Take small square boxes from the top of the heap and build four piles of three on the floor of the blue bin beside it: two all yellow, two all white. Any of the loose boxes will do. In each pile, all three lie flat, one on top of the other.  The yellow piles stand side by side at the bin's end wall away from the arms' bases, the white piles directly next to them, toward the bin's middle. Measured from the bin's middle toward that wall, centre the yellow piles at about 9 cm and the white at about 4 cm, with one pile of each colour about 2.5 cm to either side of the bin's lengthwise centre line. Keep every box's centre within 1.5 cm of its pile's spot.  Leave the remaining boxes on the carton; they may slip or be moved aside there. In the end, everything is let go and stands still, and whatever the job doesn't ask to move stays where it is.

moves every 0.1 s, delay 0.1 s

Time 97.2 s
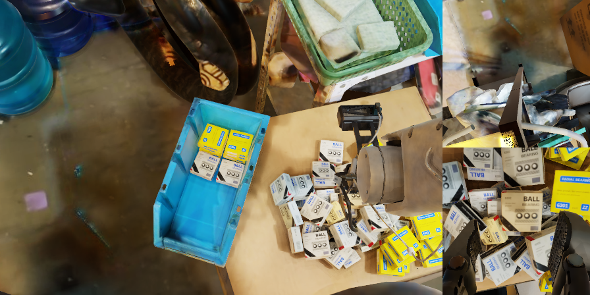C569 R565727318504596527600496500059e583591282 L409639297502583556600499498121e393605187

hold
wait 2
R501515500
R501530500500500499500
R502537498
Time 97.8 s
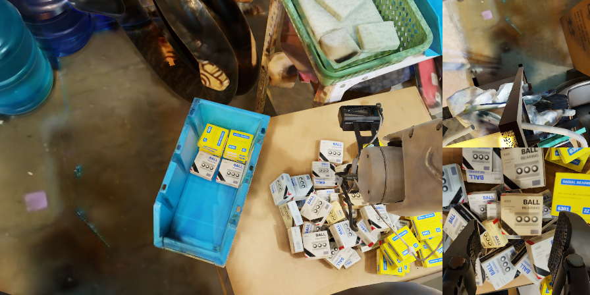C569 R565730319504596528600496499059e583593283 L409639297502583556600499498121e393605187

R500527498
R500517499
R499511500
R500509500
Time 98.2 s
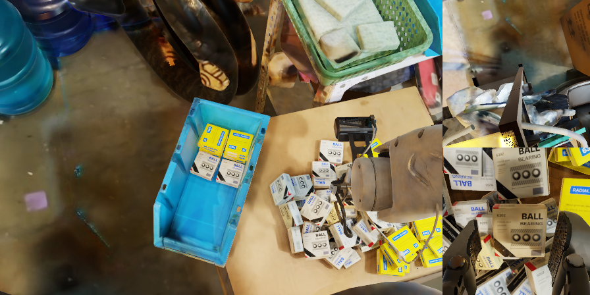C569 R566740318505596527600495499059e581602288 L409639297502583556600499498121e393605187

R499508500
R499506501
R499504501500499500460
R499502501500499500460
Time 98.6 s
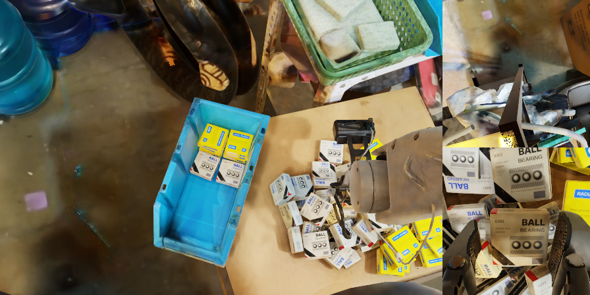C569 R566742318505596527600495499055e580604288 L409639297502583556600499498121e393605187

R497501500500499501460
R497501500500499501460
R497501500500499501460
R497493500
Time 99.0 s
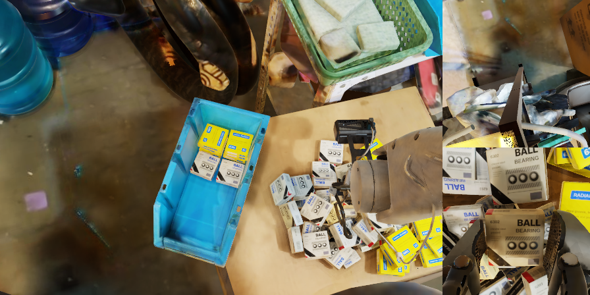C569 R567742318505596527600495500050e581604288 L409639297502583556600499498121e393605187

R496485500
R497484501
R499487502
R490470503
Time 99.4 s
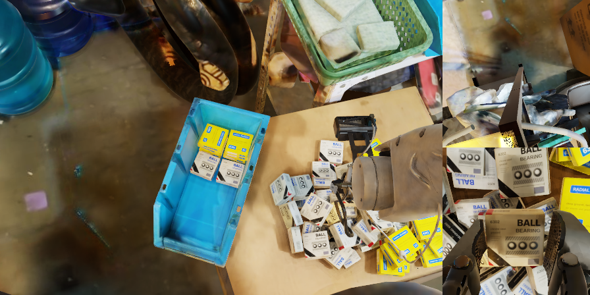C569 R565738318504596527600496500050e581599286 L409639297502583556600499498121e393605187

R481452506
R483465509
R493487506
hold
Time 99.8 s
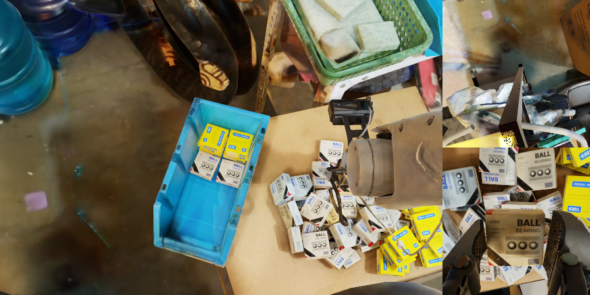C569 R561725320504596527600496500050e581590282 L409639297502583556600499498121e393605187

hold
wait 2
R484485504501502498490
R468471507502505497490
R459471512503503499490
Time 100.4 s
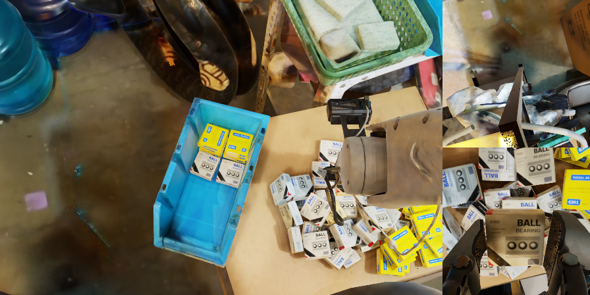C569 R558722320508596526600493496050e578589281 L409639297502583556600499498121e393605187

R463479511503503498490
R466483509502504497490
R463487509502503498490
R463490509502503498490
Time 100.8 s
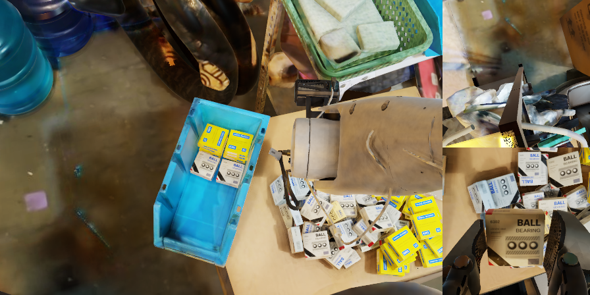C569 R544713324513595528599490490050e569586278 L409639297502583556600499498121e393605187

R464492508502504497490
R463496509503504497490
R461499509503504497490
R462500508502504497490e463515494
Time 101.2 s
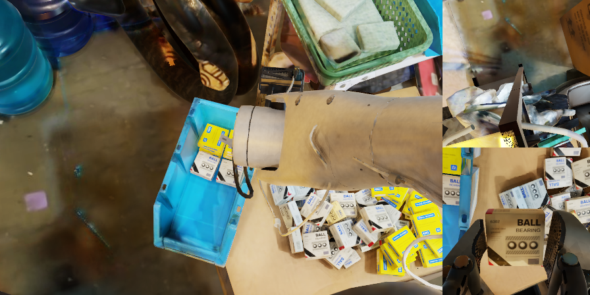C569 R530710327519593530597485482050e558590277 L409639297502583556600499498121e393605187

R462504508502504498490e463520494
R464509509503504497490
R465512508502504497490
R468519506502504497490
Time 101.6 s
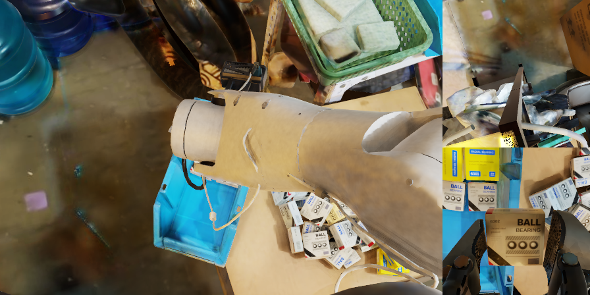C569 R515711330526592531595482475050e545598276 L409639297502583556600499498121e393605187

R472526504502504497490
R475530503501504497490
R485534501501503498490
R495537499501502499490
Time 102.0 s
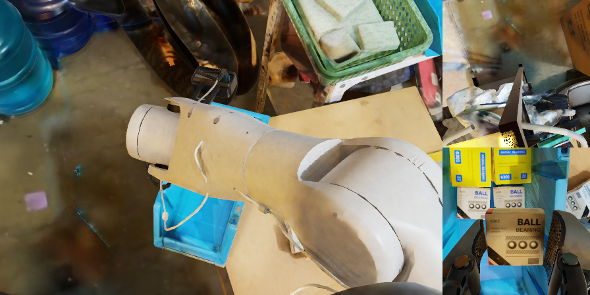C569 R505721332531590531592479468050e535614275 L409639297502583556600499498121e393605187

R502539497501502498490
R502538499
R501538500
R501530502
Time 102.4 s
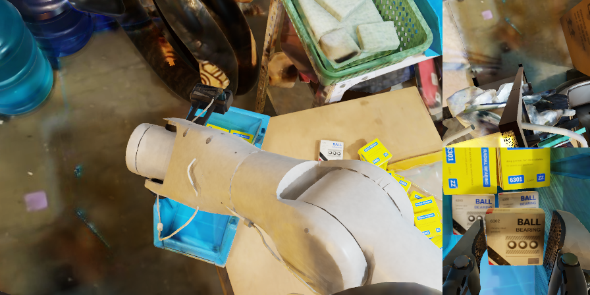C569 R505735332533589531591478466050e532628275 L409639297502583556600499498121e393605187

R501522501
R500513501
R500509501
R500505501500500500514
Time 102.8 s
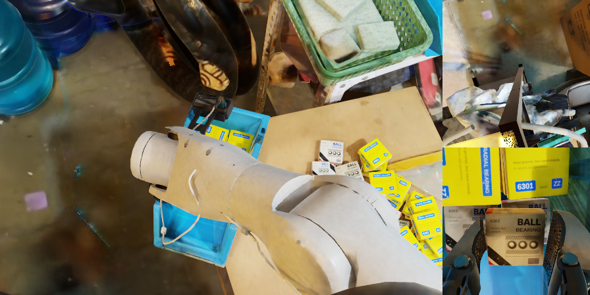C569 R505743333533589531591478466050e532636274 L409639297502583556600499498121e393605187

R500502501500500500510
R500500501500500500507
hold
hold
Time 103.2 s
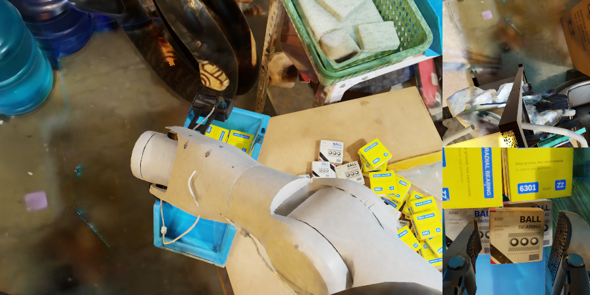C569 R505744333533589531591478465059e532638274 L409639297502583556600499498121e393605187

hold
R501499498501498497494
R502497497502497495494
R503497497502497495484
R503498499502499496487
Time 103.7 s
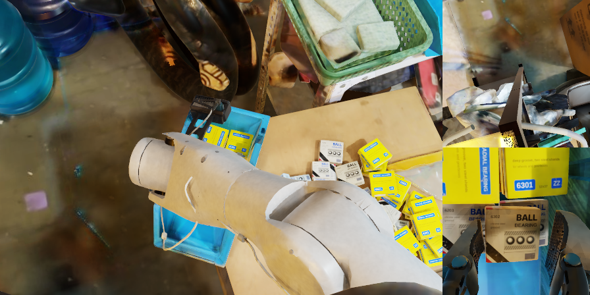C569 R506743332536587534591475468052e531637273 L409639297502583556600499498121e393605187

R503499499501500497484
R502500498499500498490
R501500499499500499495
hold
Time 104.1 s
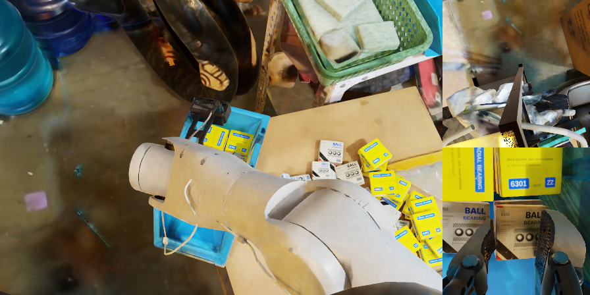C569 R507743332537586535591474469034e531636273 L409639297502583556600499498121e393605187

R499489500
R498479499
R497469501503501500500
R497465502505501502500
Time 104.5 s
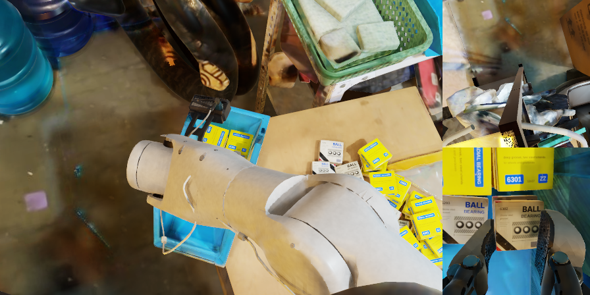C569 R506738331537586535591474468034e531630273 L409639297502583556600499498121e393605187

R495463500509499507528
R495460500514498511528
R495456494516498511518e516448499
R494455491516498510500e520456500
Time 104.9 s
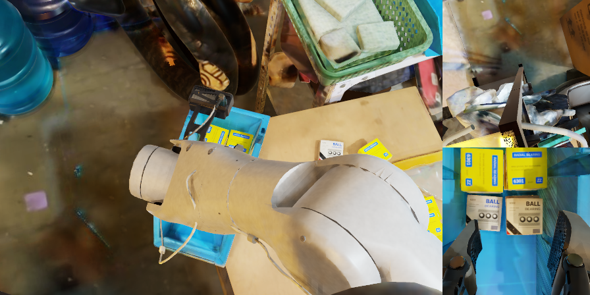C569 R504723331526583550594490467059e532613272 L409639297502583556600499498121e393605187

R495475491507500507500
R500491497
hold
hold
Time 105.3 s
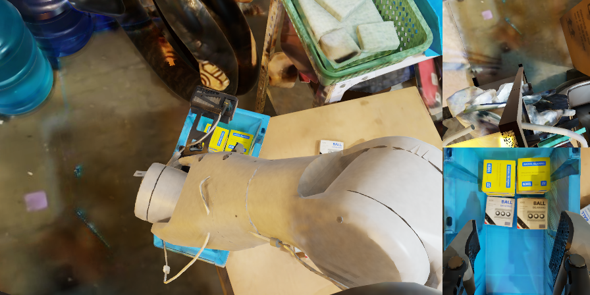C569 R502715329520579558594500467061e536603272 L409639297502583556600499498121e393605187

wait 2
R505500502499501500500e503499502
R521500507498506501500e511496507
R542500513496512501500e522493514
R562501516494517502500e534491519
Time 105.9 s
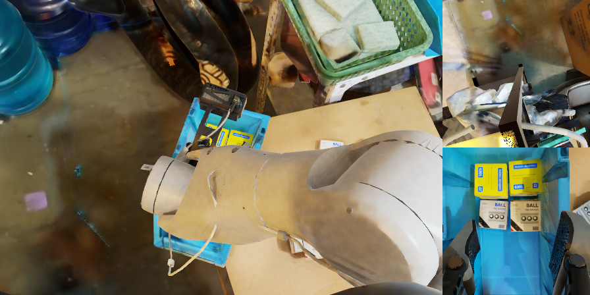C569 R508715331523580555592500462061e540602274 L409639297502583556600499498121e393605187

R576503513492522504500e545489522
R585506505490526505500e554490522
R588508495488528507500e560491519
R585512483487529508500e565493515
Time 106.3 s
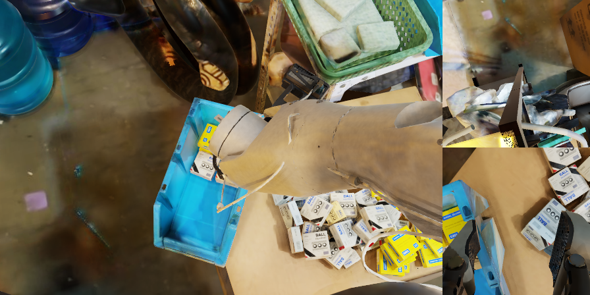C569 R538717333532588535576498435061e557598282 L409639297502583556600499498121e393605187

R578513473487529509500e567496510
R567515464487527511500e566499504
R554515459487525511500e563502499
R540514458488523511500e555505496
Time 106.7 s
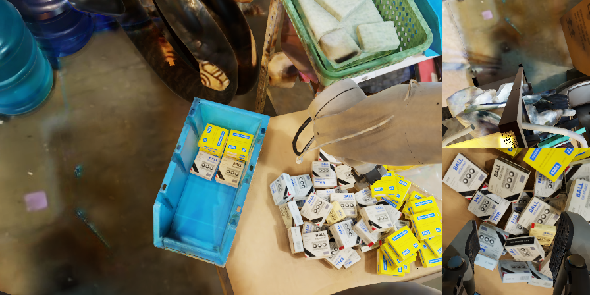C569 R565722323529595509549493413061e580597285 L409639297502583556600499498121e393605187

R527512462490519510500e546506494
R517509471492514508500e534506494
R508505482495509505500e520504496
R503502493498504502500e508502498
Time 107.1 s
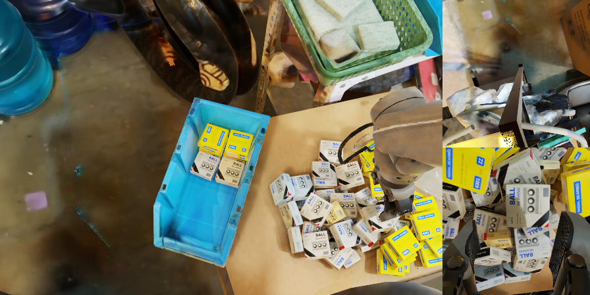C569 R577727307515598488525484405061e599599283 L409639297502583556600499498121e393605187

hold
hold
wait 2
R502514498496496499500
R502528496491492497500
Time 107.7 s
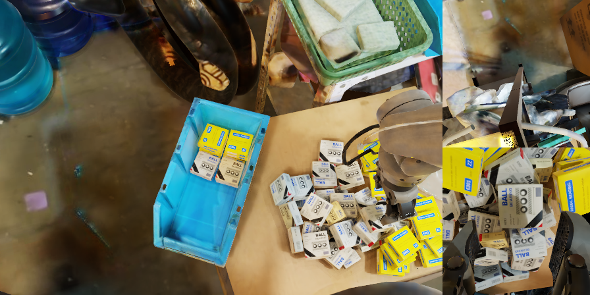C569 R578728306514598485524482405061e600600283 L409639297502583556600499498121e393605187

R500526495493495498500
R498517496
R498511497
R498509498
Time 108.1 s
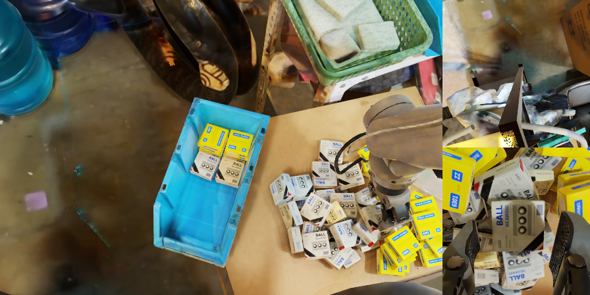C569 R578736305517596479529475407061e597607287 L409639297502583556600499498121e393605187

R498507499
R498506499
R498504499501500500460
R499502500501500500460e504503500
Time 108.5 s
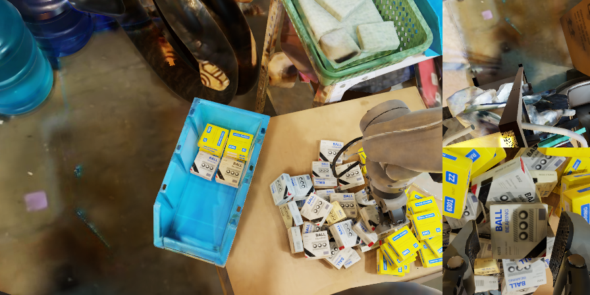C569 R578738304517596479529475408061e596609288 L409639297502583556600499498121e393605187

R500501500500499500460e504503500
R499501500500500500460
R500500500500500500460
R500500500500500500460
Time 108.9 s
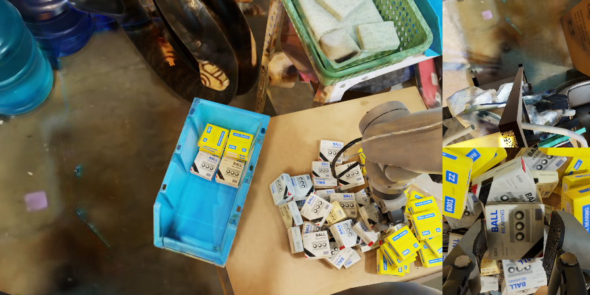C569 R577739304517596480529476407049e597609288 L409639297502583556600499498121e393605187

R500493501
R501485502
R492466506
R483452510
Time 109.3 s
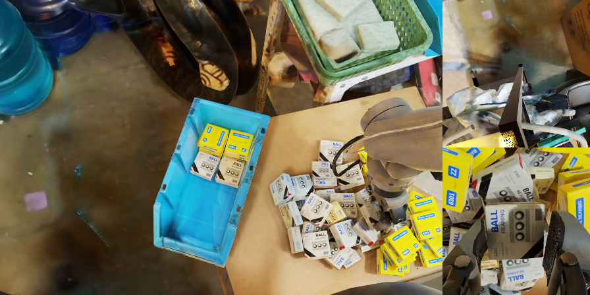C569 R577736304517596480529475408049e597608287 L409639297502583556600499498121e393605187

R486467510
R495488506
hold
hold
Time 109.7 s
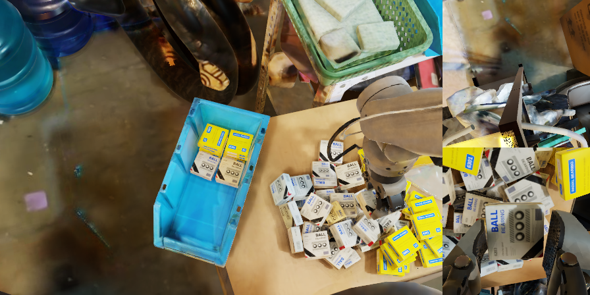C569 R573724307517597480529476407049e596600285 L409639297502583556600499498121e393605187

hold
R499498500
R497498501
R484493506503496500490
R472488510505493501490
R466485511506492501490
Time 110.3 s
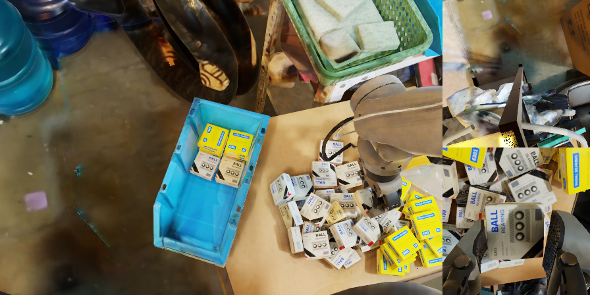C569 R571723307518597481530477408049e595599285 L409639297502583556600499498121e393605187

R467487512507491501490
R466489512507490501490
R466489512507490501490
R466490512508489501490
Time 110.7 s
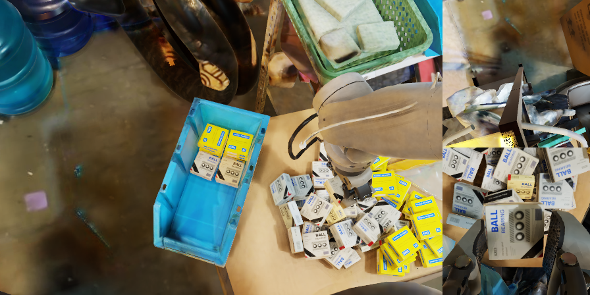C569 R556718312518598494543486411049e587596284 L409639297502583556600499498121e393605187

R465491513509489501490
R467493512508489501490
R467494512509489502490
R465495512509489502490
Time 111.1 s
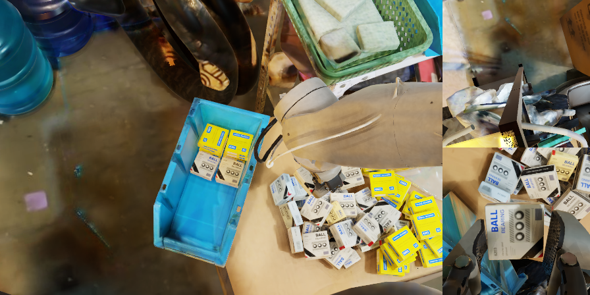C569 R543714318516598508557498418049e579594284 L409639297502583556600499498121e393605187

R464496510508488501490
R464497511509488501490e486507503
R465499511509488501490e487509503
R464500510508488502490
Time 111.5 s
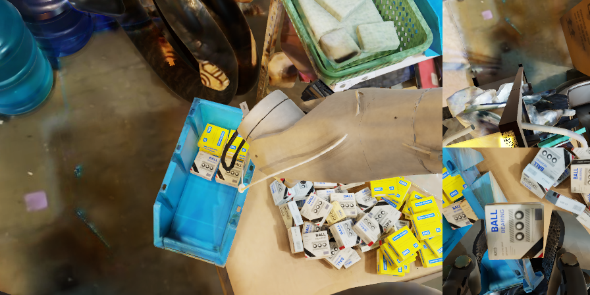C569 R529712323512596524570509429049e573595284 L409639297502583556600499498121e393605187

R464502510508489502490
R463504510508489502490
R465505509508489501490
R466509509507490501490
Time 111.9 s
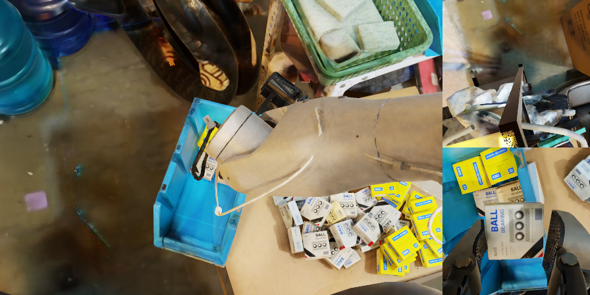C569 R515713328505593537580518443049e565599285 L409639297502583556600499498121e393605187

R466513509507490501490
R467515509507491501490
R475523506506492501490
R482532504505492501490
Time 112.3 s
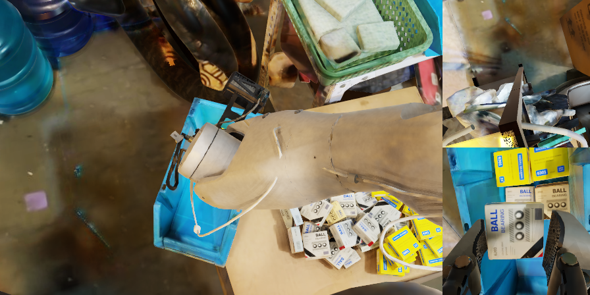C569 R501717332498588547586525456049e557606285 L409639297502583556600499498121e393605187

R486536502504493500490
R492537501502496500490
R497538501
R500530502
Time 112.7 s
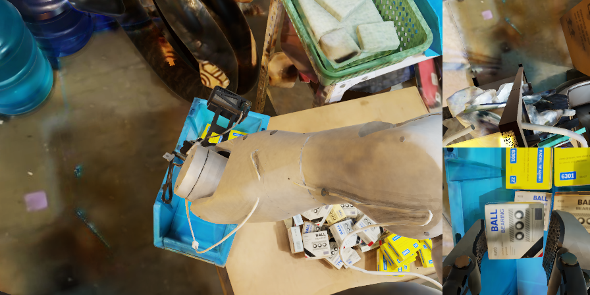C569 R497731334493586551589528465049e551616286 L409639297502583556600499498121e393605187

R499521502
R498513502
R499509500e504512503
R499505500500500500514e505508503
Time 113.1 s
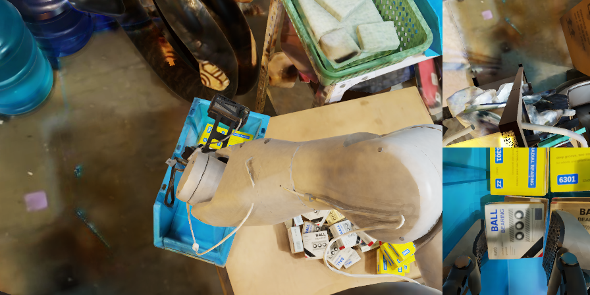C569 R497738335494586551589528465049e549623286 L409639297502583556600499498121e393605187

R500502500500501501511
R500500501500500500509
hold
hold
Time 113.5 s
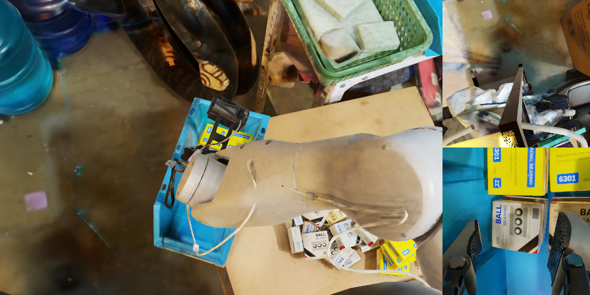C569 R497739335494586551589527465058e550624286 L409639297502583556600499498121e393605187

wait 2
R500490498
R501480497
R502472499501500498500
R503469500502500496500
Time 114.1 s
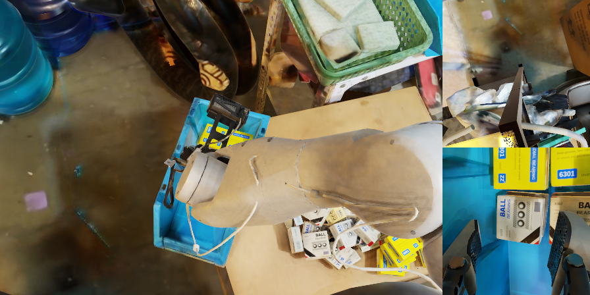C569 R497735334494586551590527465058e551621286 L409639297502583556600499498121e393605187

R504467497504500489500
R506465495505499483500
R505464489505498482500
R509463487506499482500e487482488
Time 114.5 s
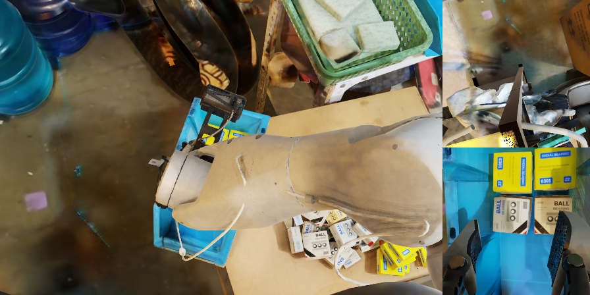C569 R500722332510583555593511466058e548612283 L409639297502583556600499498121e393605187

R504478492503498490500e494491494
R498494497
hold
hold
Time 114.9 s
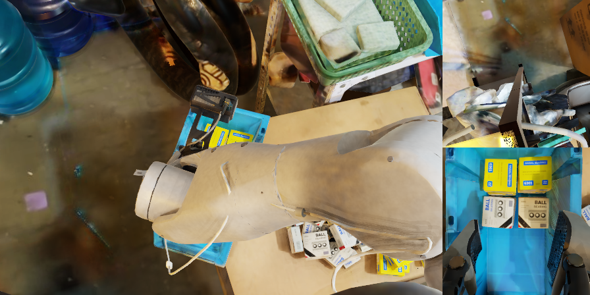C569 R502715329519579558594501467058e546608281 L409639297502583556600499498121e393605187

hold
R515501495500496500500
R528503490500492502500
R535504488499491502500
R536504488499489502500
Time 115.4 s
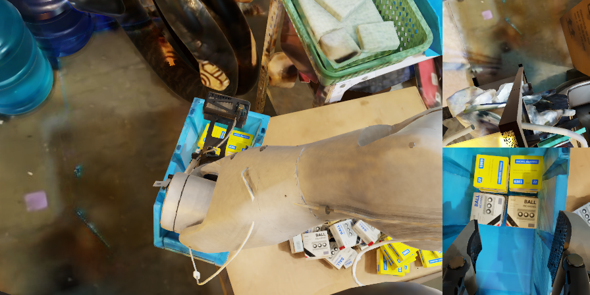C569 R508715327513579559597503475058e551604282 L409639297502583556600499498121e393605187

R536505488498488503500
R535506488498489502500
R534506489499489503500
R535507487498487503500
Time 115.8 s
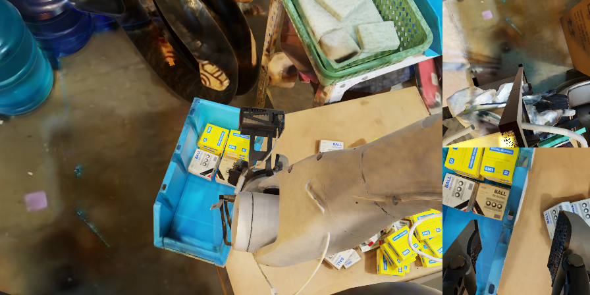C569 R519717323500580560599506491058e562599284 L409639297502583556600499498121e393605187

R538508487498486503500
R537508488498486504500
R538509487498486503500
R538508488498486503500
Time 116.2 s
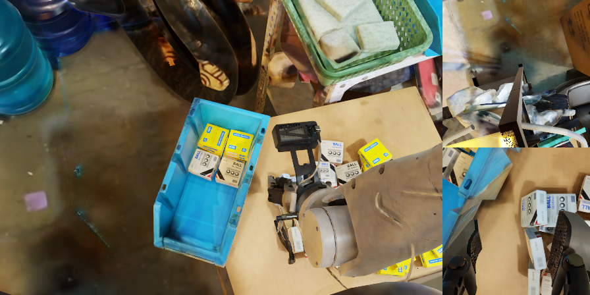C569 R533720317479580556598514517058e576596285 L409639297502583556600499498121e393605187

R538509488498486503500
R539509489499487503500
R538509488499487503500
R538508489499487503500
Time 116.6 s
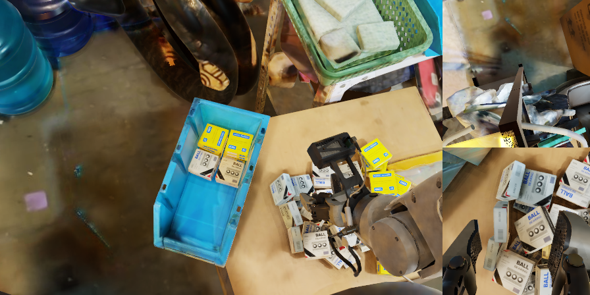C569 R546724311462580547590520539058e585595284 L409639297502583556600499498121e393605187

R538508490499488502500
R539508490499490502500
R535507490499491502500
R524505495500495501500
